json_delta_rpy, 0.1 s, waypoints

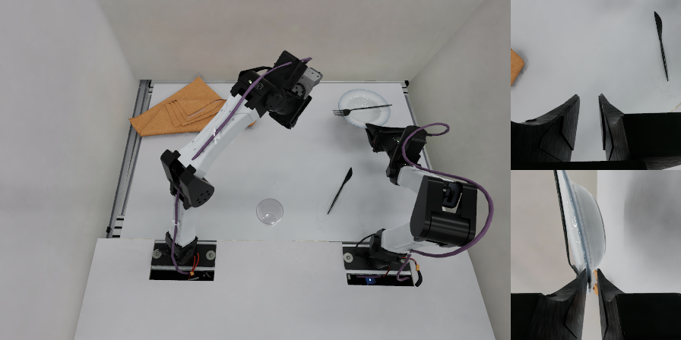R 412 -311 132, 94 8 -34, -34 -1 -94, 10. L 334 -25 272, 45 -44 -78, -70 -72 1, 26. Camera -173 49 929, 46 3 -89, 2 -100 -2

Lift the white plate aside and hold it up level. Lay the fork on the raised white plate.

{"right": {"position": {"x": 28.3, "y": -55.7, "z": -3.7}, "rotation": {"roll": -0.3, "pitch": -1.7, "yaw": -9.6}, "grip": 0.00}, "left": {"position": {"x": 1.5, "y": -0.1, "z": -3.2}, "rotation": {"roll": 0.6, "pitch": -0.1, "yaw": -0.1}, "grip": 0.28}}
